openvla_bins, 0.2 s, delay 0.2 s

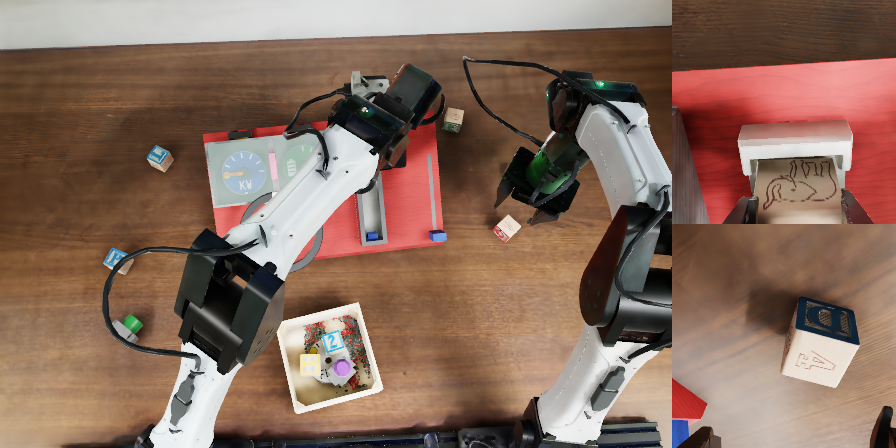R 284 -22 878, -21 49 85, 84 53 -10, 54. L 44 -119 863, -8 -12 99, 99 -8 7, 29. Camera 895, 1 -36 -93

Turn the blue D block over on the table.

130 130 132 123 130 133 144 128 128 129 128 128 128 0
